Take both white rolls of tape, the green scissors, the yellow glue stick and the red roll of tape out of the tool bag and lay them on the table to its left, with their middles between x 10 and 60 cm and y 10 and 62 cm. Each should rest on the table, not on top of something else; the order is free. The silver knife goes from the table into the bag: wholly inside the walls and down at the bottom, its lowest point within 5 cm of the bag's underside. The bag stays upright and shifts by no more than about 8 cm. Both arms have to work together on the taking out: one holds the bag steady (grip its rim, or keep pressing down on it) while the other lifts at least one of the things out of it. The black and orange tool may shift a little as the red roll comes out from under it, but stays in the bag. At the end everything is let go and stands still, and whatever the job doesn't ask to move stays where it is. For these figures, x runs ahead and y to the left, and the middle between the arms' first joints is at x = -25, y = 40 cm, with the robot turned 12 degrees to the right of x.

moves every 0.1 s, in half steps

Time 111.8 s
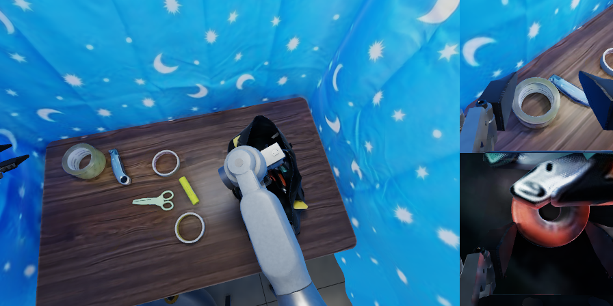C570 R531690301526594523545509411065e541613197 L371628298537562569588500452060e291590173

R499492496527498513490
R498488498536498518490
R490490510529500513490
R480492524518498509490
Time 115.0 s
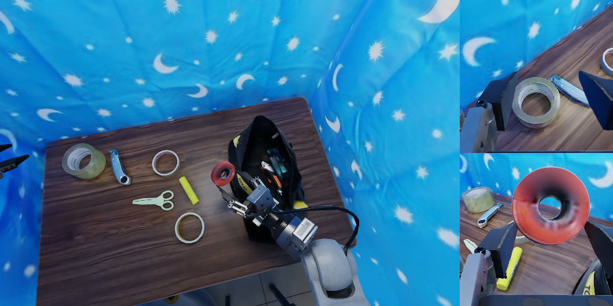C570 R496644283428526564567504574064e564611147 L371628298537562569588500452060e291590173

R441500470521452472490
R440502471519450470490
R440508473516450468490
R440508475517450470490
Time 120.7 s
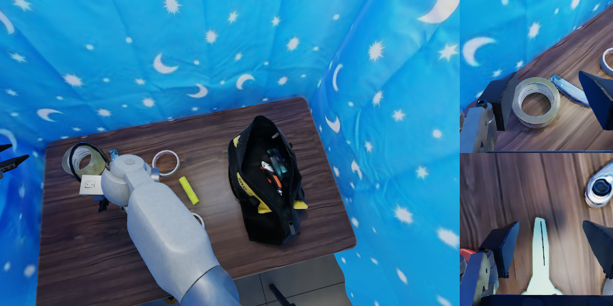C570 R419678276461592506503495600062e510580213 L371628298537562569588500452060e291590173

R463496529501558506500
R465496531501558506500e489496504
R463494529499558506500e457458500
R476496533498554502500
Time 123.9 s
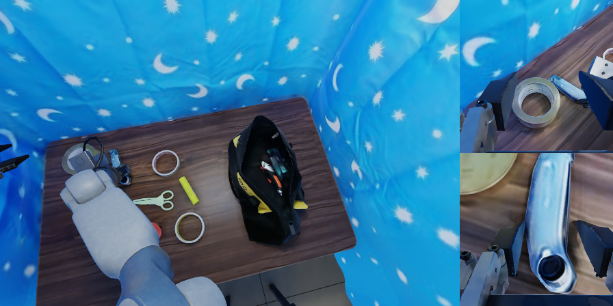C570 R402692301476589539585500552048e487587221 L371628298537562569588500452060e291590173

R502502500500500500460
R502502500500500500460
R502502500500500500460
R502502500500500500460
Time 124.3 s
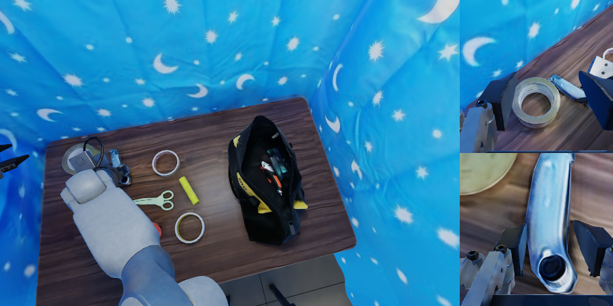C570 R402692301476589539585500552044e487587221 L371628298537562569588500452060e291590173

R502492500
R500482498
R500458500
R499436504
R514430508
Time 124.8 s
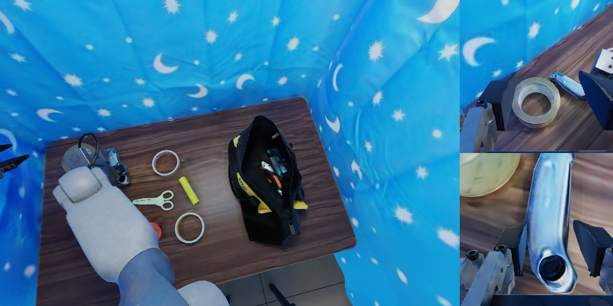C570 R403685300476589538585500552044e489583220 L371628298537562569588500452060e291590173

R527436505503502504490
R555438502503504506490
R575434500503506507490
R598426500506506509490
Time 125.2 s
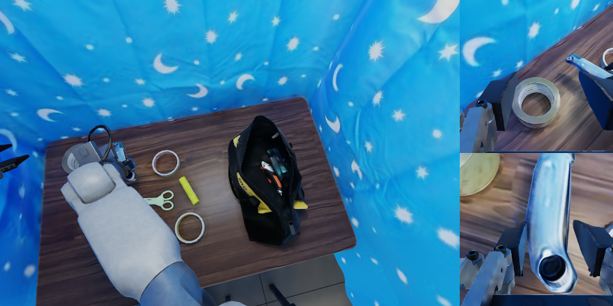C570 R417673301474588541587503549044e501576214 L371628298537562569588500452060e291590173

R610422500506506509490
R620422500504508509490e580440430
R620422498503510507490e569438426
R628424500505510507490
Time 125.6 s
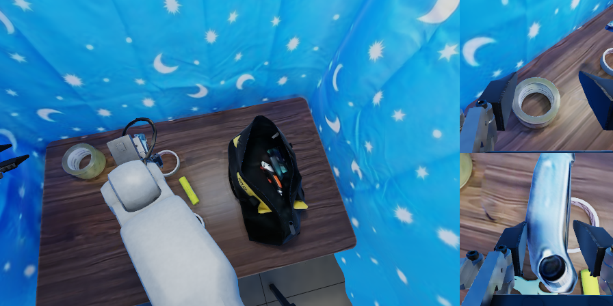C570 R441658300471585544589507544044e519567201 L371628298537562569588500452060e291590173

R628432498504510509490
R630440500502512510490e563472425
R630442500502510510490e551470425
R641448502504512509490
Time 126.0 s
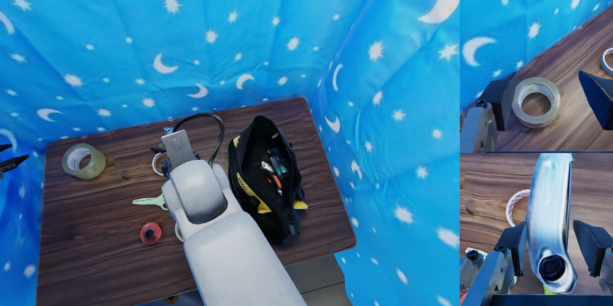C570 R467647299468582547591514538044e532563186 L371628298537562569588500452060e291590173

R645458503504516511490
R633470501502516512490
R626476501500514510490e515480452
R624484499500514508490e511484461
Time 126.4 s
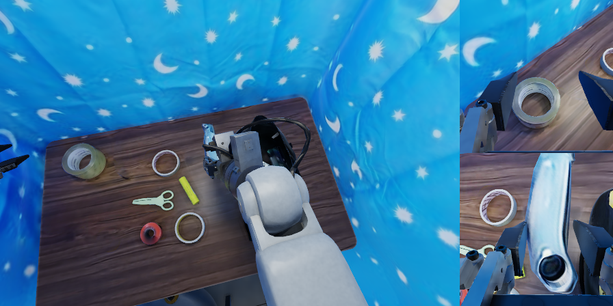C570 R493643298466580549593522529044e540563175 L371628298537562569588500452060e291590173

R629490502501518506490
R624502501499520506490
R620510500497520507490e505496485
R606524502494518501490e493492503
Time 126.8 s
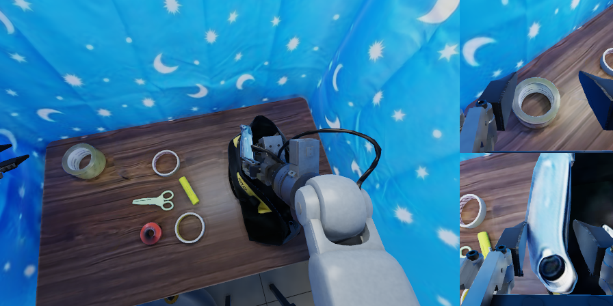C570 R517645298469580552595526516044e542563172 L371628298537562569588500452060e291590173

R594536505491518498490
R554554508489508496490
R530568511489500494490
R501582514486490492490e453506574
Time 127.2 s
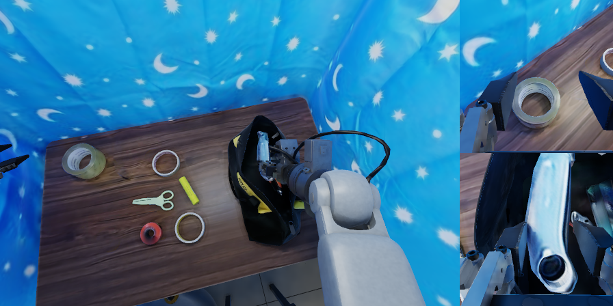C570 R527658299473585546596525511044e539565179 L371628298537562569588500452060e291590173

R485590517486484492490e441510586
R476592515490480492490
R474590511493480493490
R471580510497486494490
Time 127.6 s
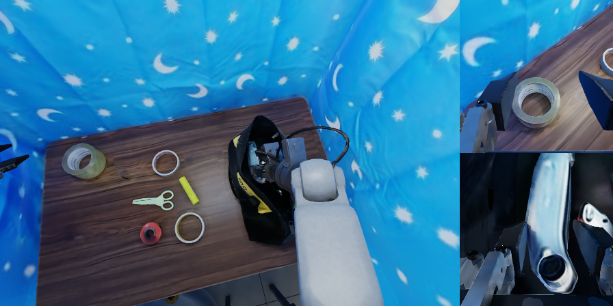C570 R522677301472589536595521522044e531570193 L371628298537562569588500452060e291590173

R468570514503492495490e473516538
R478554510506498497490e475506527
R488548502503500495490
R494530501503500495490
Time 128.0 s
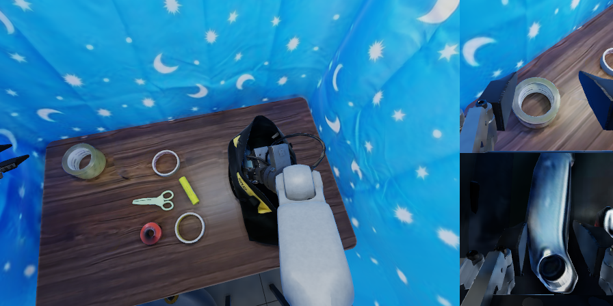C570 R519688302474589538595517524044e528572198 L371628298537562569588500452060e291590173

R490520502
R493506503
R495500505e491496504
R495496505e491494504
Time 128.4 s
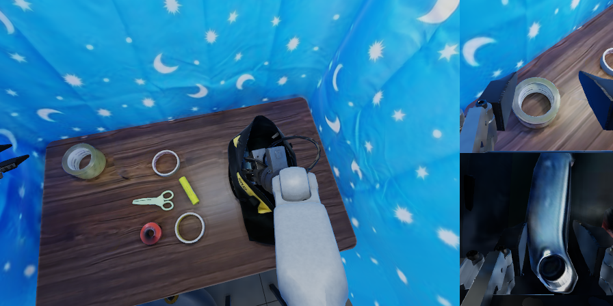C570 R518690302474589539595517524044e527573199 L371628298537562569588500452060e291590173

R499496504
R500496502
R498496502
R498496502
R498496502
R498496502
hold
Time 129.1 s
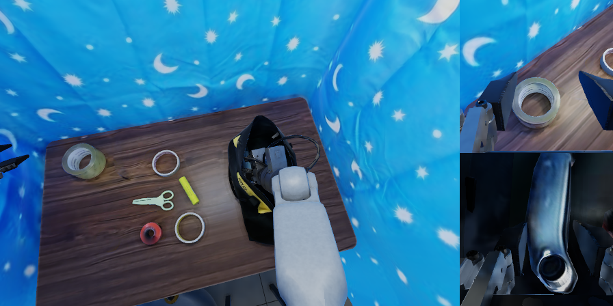C570 R517690303474589539595517525044e526573199 L371628298537562569588500452060e291590173

hold
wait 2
R500500500500502500514
R500500500500502500513
R500500500500500500511
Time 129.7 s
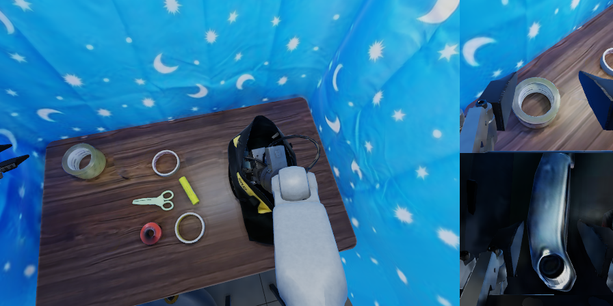C570 R517689303475588539596517524054e526572199 L371628298537562569588500452060e291590173

hold
R502494498e485490505
R504488497498498502500e483486505
R511470496
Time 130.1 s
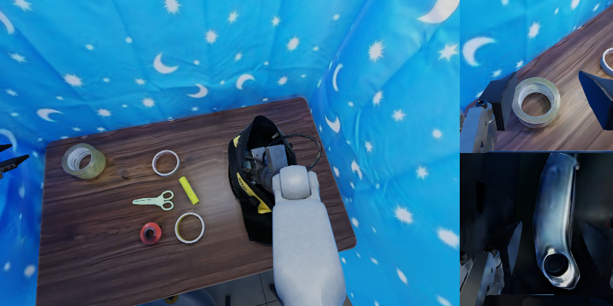C570 R517687302473588538595518525056e524571199 L371628298537562569588500452060e291590173

R519458494498498502500
R524434498498496502500
R536422499498496500500
R537408501503498493500
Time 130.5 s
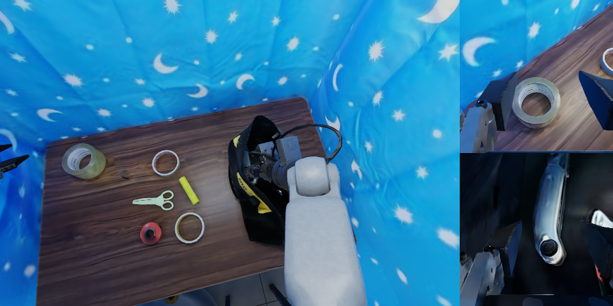C570 R521674301471589536594519528056e524565196 L371628298537562569588500452060e291590173

R536406499504498487500e475446476
R524400487505498483500e463430466
R523394479506498478500
R516398475506498480500
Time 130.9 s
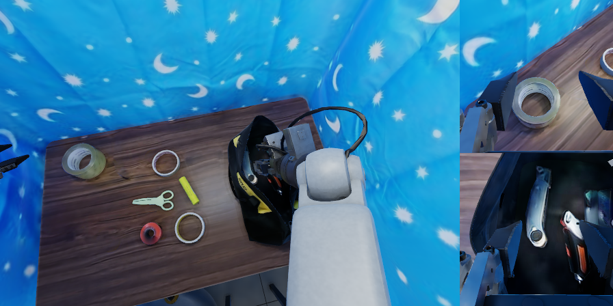C570 R526653299482590539595506530056e518553189 L371628298537562569588500452060e291590173

R509408474507498482500
R503428475505498485500e453446464
R502442479504498487500e448456475
R505466485500500490500
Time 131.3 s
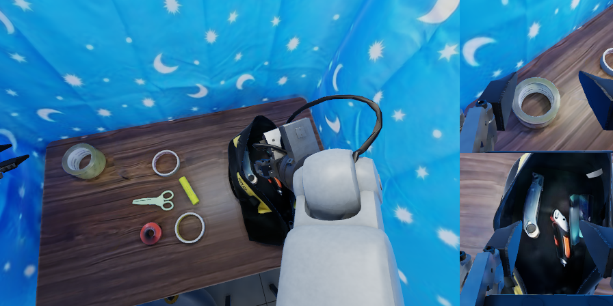C570 R527639295490590542595496532056e510543182 L371628298537562569588500452060e291590173

R508480490
R505494493
R503498495e488494500
Re486496503
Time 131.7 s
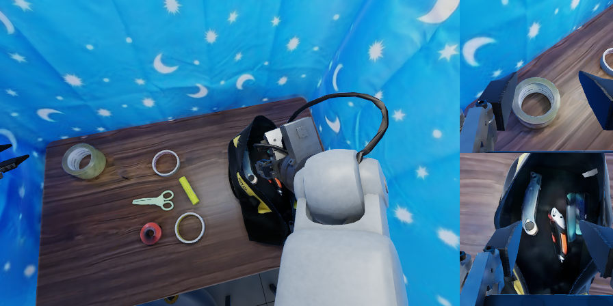C570 R527637294491590542595494532056e508541181 L371628298537562569588500452060e291590173

hold
hold
hold
hold
